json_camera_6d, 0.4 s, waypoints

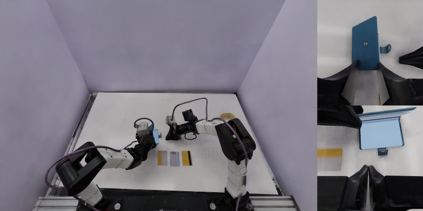R 51 195 924, -88 33 33, 2 -69 73, 0. L -50 194 895, 11 -38 92, 96 -20 -20, 36. Camera 857, -1 -66 -75
{"right": {"position": [0.051, 0.195, 0.924], "rotation": [-0.466, -0.648, -0.602, 0.017, -0.687, 0.726], "gripper": 0.000}, "left": {"position": [-0.050, 0.194, 0.895], "rotation": [-0.258, -0.905, -0.338, 0.960, -0.199, -0.199], "gripper": 0.036}}

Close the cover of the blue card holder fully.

{"right": {"position": [0.047, 0.184, 0.918], "rotation": [-0.449, -0.624, -0.639, 0.036, -0.727, 0.685], "gripper": 0.000}, "left": {"position": [-0.047, 0.217, 0.911], "rotation": [-0.228, -0.933, -0.280, 0.960, -0.167, -0.223], "gripper": 0.010}}
